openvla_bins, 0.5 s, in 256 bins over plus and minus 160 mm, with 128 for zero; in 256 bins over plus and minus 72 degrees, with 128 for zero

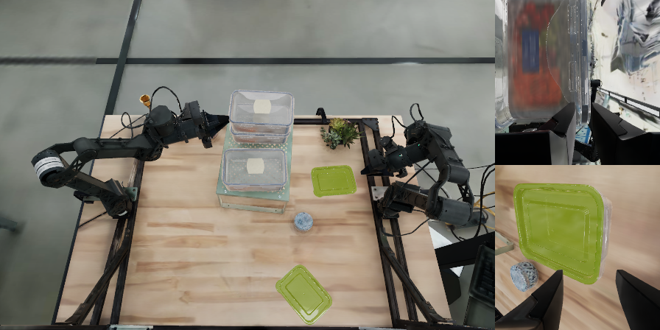R 406 26 1010, -63 38 68, 77 20 60, 35. L -64 -135 896, 96 -27 5, -6 -40 -91, 12. Camera 1037, -1 -42 -91

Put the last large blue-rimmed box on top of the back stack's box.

121 133 142 128 128 128 115 127 129 128 129 128 128 113
